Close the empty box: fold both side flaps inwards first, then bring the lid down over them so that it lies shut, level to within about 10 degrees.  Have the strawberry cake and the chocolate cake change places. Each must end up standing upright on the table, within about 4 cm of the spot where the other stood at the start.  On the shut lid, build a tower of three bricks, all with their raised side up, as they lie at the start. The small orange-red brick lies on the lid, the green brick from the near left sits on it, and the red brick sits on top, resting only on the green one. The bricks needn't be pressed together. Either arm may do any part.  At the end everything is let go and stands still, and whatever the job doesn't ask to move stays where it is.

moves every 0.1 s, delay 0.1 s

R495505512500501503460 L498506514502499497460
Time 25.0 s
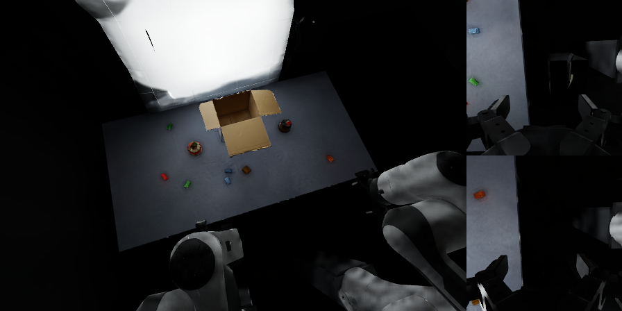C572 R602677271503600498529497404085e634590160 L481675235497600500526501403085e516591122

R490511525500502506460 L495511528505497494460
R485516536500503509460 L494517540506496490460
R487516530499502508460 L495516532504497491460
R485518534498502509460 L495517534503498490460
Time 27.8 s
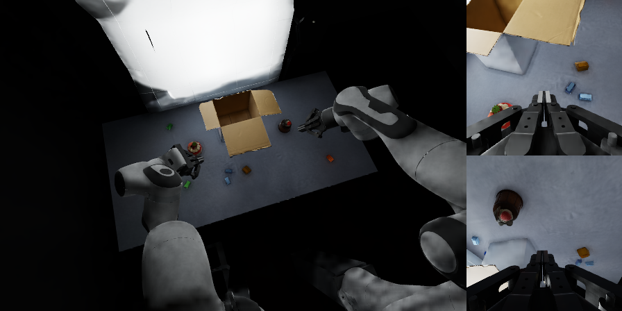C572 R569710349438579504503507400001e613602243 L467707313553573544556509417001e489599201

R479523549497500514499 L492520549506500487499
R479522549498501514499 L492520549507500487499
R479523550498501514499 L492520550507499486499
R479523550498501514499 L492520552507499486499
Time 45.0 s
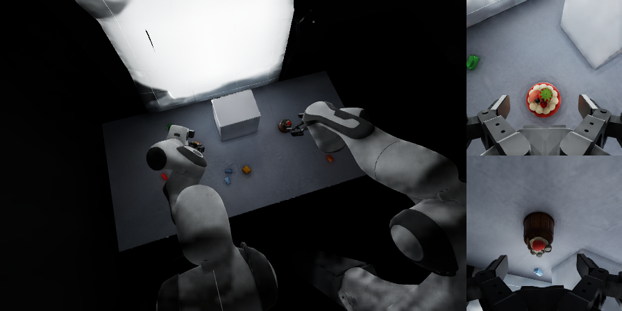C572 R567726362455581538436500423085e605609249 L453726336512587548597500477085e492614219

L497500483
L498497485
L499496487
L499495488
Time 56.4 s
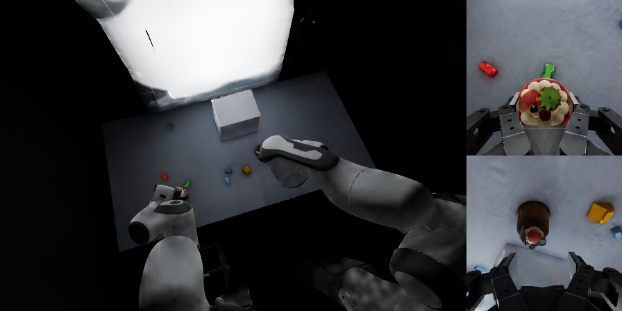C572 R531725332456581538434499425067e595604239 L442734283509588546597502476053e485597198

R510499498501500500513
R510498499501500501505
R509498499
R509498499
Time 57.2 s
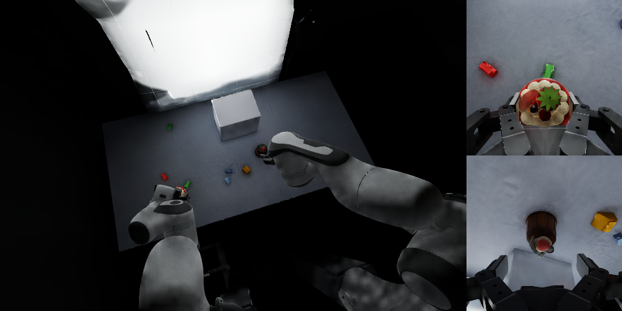C572 R537726331456581539433499425085e597603239 L442734283509588546597502476053e485597198

R498498500
R499498500
R499498500
R499498501
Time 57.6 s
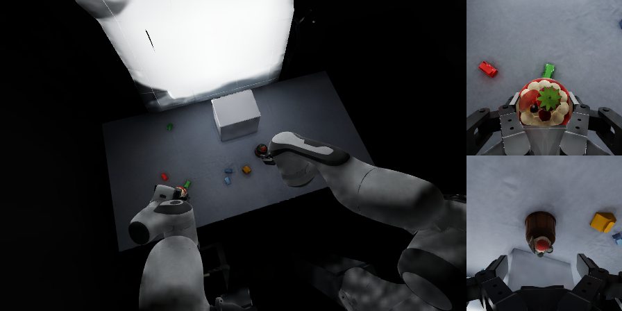C572 R537726331456581539434500425085e598602238 L442734283509588546597502476053e485597198

R499499502
R500499502
hold
hold
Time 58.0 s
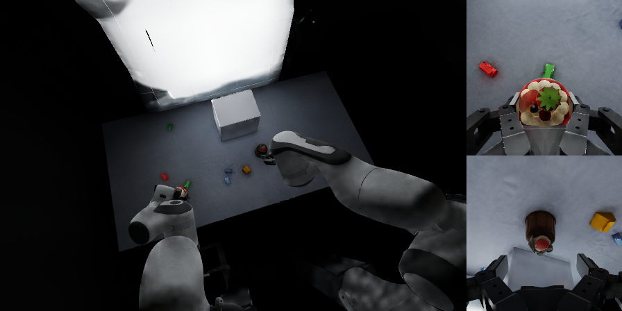C572 R537725331456581539434500425085e598602238 L442734283509588546597502476053e485597198

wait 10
R496512504 L504493492
R493523507 L507487485500501499490
R490533511499501499500 L507487485
R488541515 L506490486
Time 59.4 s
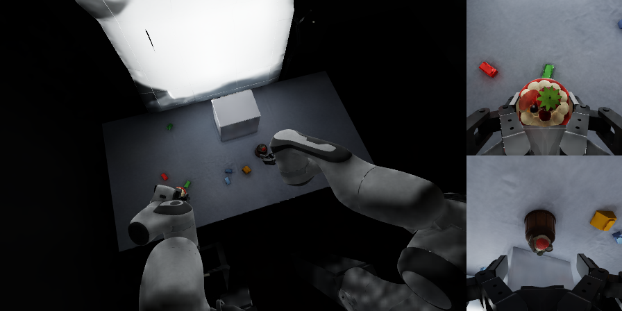C572 R536727332455580539434499425085e597604240 L442733282510588546597502476053e486596196

R486545516 L505494489
R486545517 L504498492
R486545518 L503500493
R486544518501501497500 L503500494
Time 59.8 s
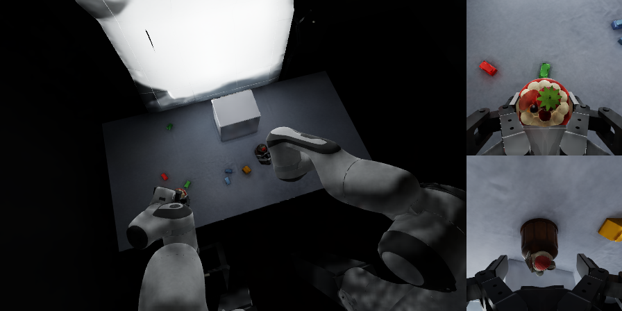C572 R532738334454580538433497425085e594612246 L443731281510588546597501476053e487595194

R490533515501501497500 L502500495
R494522511501501497500 L501499497
R497513508502501497460 L500499498
R500507506502501497460 L500499500
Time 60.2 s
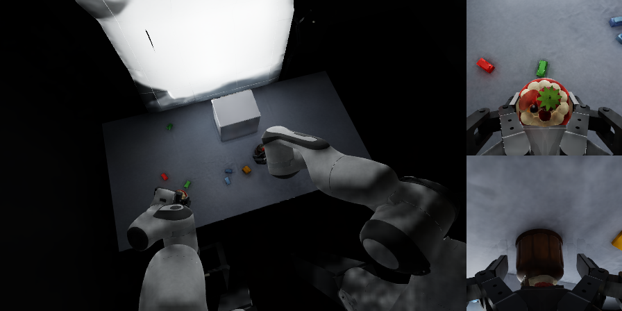C572 R530745337454580538433497426082e591618250 L444731279511588546597501475053e487594194

R501505505502500496460
R501505503501500496460
R501506502501500496460
R501506501500500497460
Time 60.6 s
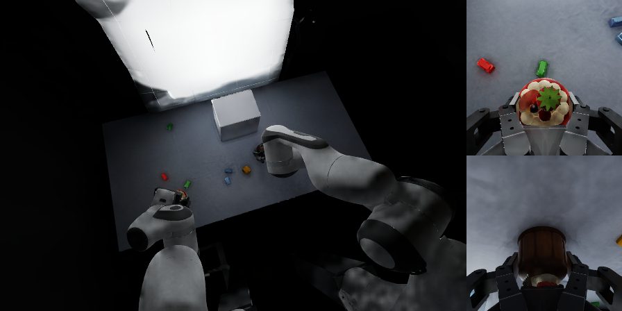C572 R529745338455580539433499426046e590619250 L444731279511588546597501475053e487594193

R502506500500501498460
R502505500499501499460
R502504500499501499460
R502504500499501500460
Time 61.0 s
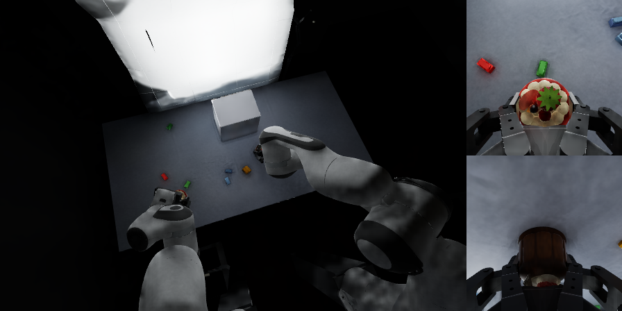C572 R529745338456581539433500426044e589619250 L444731279511588546597501475053e487594193

R502503499
R502503499
R502503499
R502503499
R500488499
R498474499
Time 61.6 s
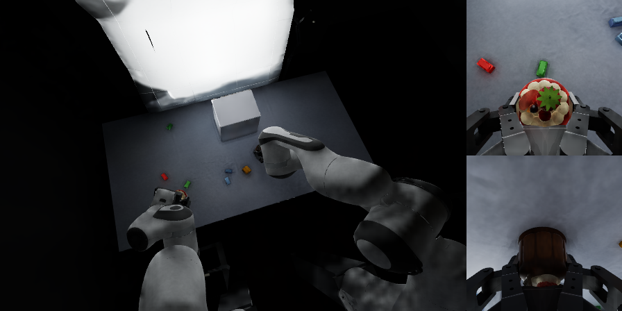C572 R529745339457581539433500426044e588619250 L444731279511588546597501475053e487594193

R483472495
R469473488
R460476482
R455480480
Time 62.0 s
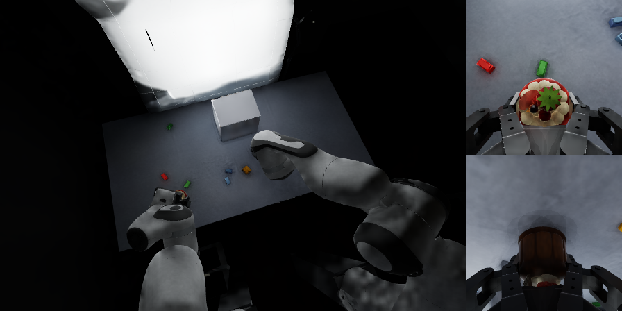C572 R522741340457581539433501426044e586619248 L444731279511588546597501475053e487594193

R454483481
R456487485
R458489489500500500490
R457492492
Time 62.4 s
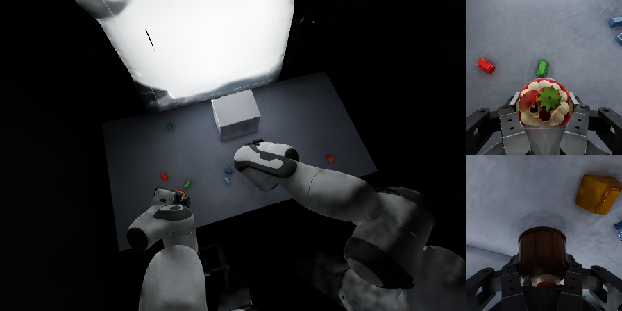C572 R507738334457581539433501425044e578620243 L444731279511588546597501475053e487594193

R457495493
R455497493
R455498493497499502490
R456498494497499502490
